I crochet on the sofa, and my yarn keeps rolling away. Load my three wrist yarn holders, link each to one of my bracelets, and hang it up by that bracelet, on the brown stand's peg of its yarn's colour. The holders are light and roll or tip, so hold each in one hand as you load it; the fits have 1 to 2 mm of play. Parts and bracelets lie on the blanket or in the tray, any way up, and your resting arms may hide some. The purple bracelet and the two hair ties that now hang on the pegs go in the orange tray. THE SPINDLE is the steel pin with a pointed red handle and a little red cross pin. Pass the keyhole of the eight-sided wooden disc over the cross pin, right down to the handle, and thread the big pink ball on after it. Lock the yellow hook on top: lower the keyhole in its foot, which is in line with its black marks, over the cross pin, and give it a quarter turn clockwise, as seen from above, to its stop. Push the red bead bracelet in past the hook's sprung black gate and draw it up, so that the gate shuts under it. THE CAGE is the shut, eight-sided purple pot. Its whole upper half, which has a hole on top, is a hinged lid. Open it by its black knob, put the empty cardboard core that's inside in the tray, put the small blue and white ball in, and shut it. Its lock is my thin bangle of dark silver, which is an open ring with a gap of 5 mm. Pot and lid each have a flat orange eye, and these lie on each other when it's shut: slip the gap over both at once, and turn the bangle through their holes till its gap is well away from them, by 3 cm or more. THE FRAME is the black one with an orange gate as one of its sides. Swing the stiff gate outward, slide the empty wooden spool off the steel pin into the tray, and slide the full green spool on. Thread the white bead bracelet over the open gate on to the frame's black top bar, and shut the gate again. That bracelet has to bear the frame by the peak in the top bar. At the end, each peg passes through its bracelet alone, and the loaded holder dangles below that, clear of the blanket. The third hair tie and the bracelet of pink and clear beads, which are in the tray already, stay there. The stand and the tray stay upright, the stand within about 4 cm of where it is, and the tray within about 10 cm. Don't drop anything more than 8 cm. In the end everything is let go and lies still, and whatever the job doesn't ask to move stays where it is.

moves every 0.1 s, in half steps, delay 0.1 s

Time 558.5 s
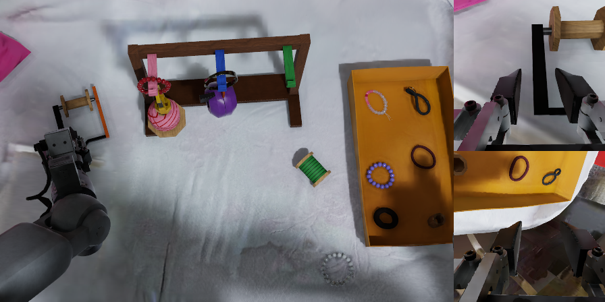C572 R613769320498562578475424560039e648671194 L416803360469556577595508532035e394707247

L500498502500500500476
L500498500500500500489
L500498500500500500489
L500498500500500498489
hold
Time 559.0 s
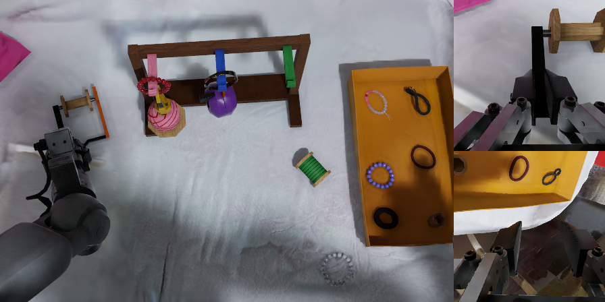C572 R613769320498562578475424560039e648671194 L416803361470555578595508531012e394707247

hold
hold
hold
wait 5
R484500497497502506485 L500486500
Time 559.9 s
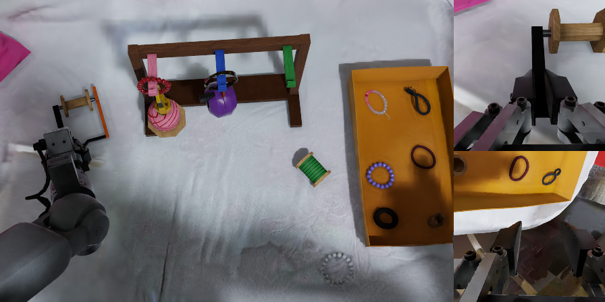C572 R613769320498562578475424560039e647672193 L416803361470556578595507531012e394706246

R470502495495504512485 L500470500
R452500494494504518489 L500452502
R444500493492504519500 L504442504
R429500490490506527500 L487434485500508504490
